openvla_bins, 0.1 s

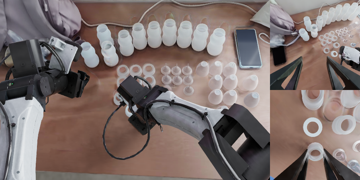R 33 97 855, -5 27 96, 71 -67 22, 39. L -164 -41 740, 30 -20 93, 92 31 -23, 63. Camera 839, -10 -41 -91

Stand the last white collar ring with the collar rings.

127 124 120 129 127 128 147 128 128 128 128 128 128 165
